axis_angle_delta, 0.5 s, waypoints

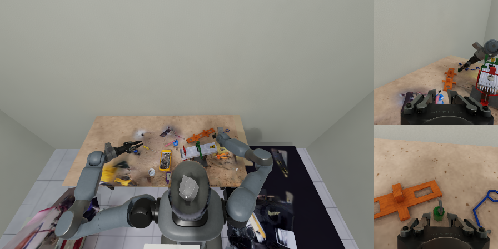R 720 -240 21, 64 5 -77, 7 -100 0, 33. L 468 362 294, 59 -73 -35, -78 -63 0, 24. Camera -122 -9 1254, 62 3 -78, 1 -100 -3

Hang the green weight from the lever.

right position: 0.3 0.0 -0.4; rotation: -0.67 -0.58 -0.46 0.1; gripper: 0.0
left position: 0.0 0.0 0.0; gripper: 2.5
